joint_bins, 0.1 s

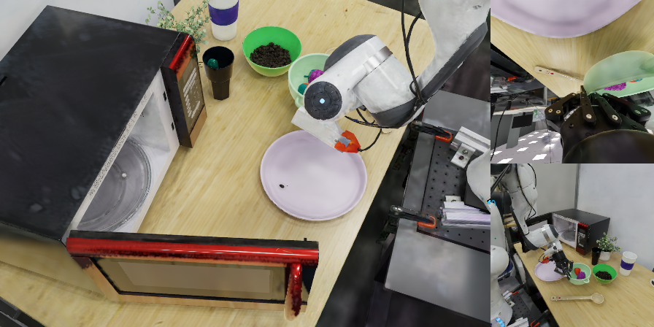R joints 46 11 -36 -148 -54 129 160, 378 -89 91, -6 -73 -68, 97 -21 14, 8. Camera 339 714 972, 19 -50 -84, -94 -35 0

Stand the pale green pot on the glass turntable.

128 128 128 128 128 128 128 0
